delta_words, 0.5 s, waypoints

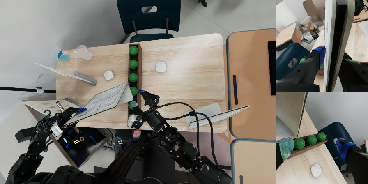R -127 518 8, -65 25 71, 48 -59 65, 66. L -338 485 -52, 92 11 38, 31 42 -85, 6. Camera 850, -22 97 5, 97 22 0

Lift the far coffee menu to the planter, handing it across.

R right 38 down 46 away 4 tipaway 1 cw 12 tipleft 4 open 1 L left 4 up 25 away 4 tipaway 2 ccw 12 tipright 4 close 6
